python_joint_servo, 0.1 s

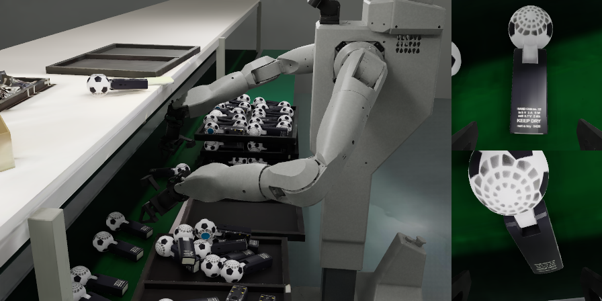R joints -69 -40 89 68 45 38 54, 725 -252 90, 21 -5 -98, 20 98 0, 88. L joints 30 55 -53 -92 68 29 -14, 662 284 83, 68 -22 -70, -31 -95 0, 80. Camera 195 1792 880, 13 -93 -34, -99 -14 0
right.servo_j([-1.198, -0.693, 1.562, 1.193, 0.778, 0.668, 0.947])
right.gripper.move(0.088)
left.servo_j([0.525, 0.956, -0.929, -1.605, 1.190, 0.499, -0.248])
left.gripper.move(0.080)

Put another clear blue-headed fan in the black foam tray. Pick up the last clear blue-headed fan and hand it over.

right.gripper.move(0.090)
left.servo_j([0.520, 0.957, -0.934, -1.606, 1.187, 0.486, -0.249])
